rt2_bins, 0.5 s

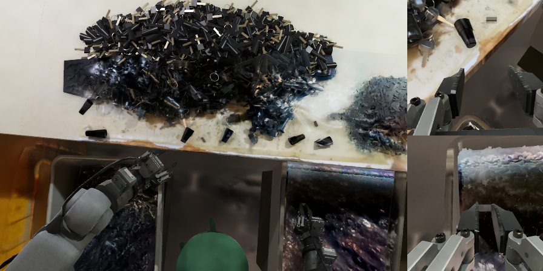R 625 -394 -130, 69 -4 -72, -7 -100 -1, 17. L 738 62 52, 47 -45 -76, -69 -72 0, 45. Camera 684 -36 947, 14 0 -99, 9 -100 1

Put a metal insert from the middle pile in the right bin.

0 121 108 95 127 126 129 255 155 80 130 132 134 118 166
